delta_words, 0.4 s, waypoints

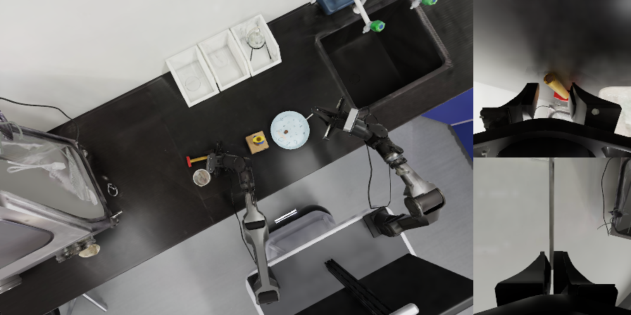R 283 899 251, -91 -1 41, -41 -1 -91, 2. L -139 1216 111, -75 63 20, -9 20 -98, 36. Camera 1237, 0 100 9, 100 0 0

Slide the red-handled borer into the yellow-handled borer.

R down 1 tipaway 0 close 2 L down 10 tipright 1 open 1
